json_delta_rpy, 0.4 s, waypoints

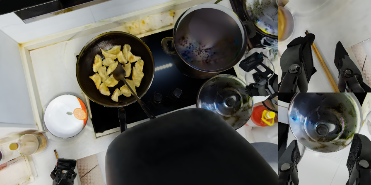R 227 -421 235, 30 12 -95, 29 -96 -3, 69. L 153 362 56, 72 3 -70, -39 -81 -44, 25. Camera 185 17 995, 18 -5 -98, -30 -96 0

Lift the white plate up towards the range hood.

{"right": {"position": {"x": 110.1, "y": 45.2, "z": 74.2}, "rotation": {"roll": 8.0, "pitch": -12.1, "yaw": -6.2}, "grip": 0.58}, "left": {"position": {"x": 41.0, "y": -35.7, "z": -3.3}, "rotation": {"roll": 18.2, "pitch": -2.8, "yaw": -21.2}, "grip": 0.22}}
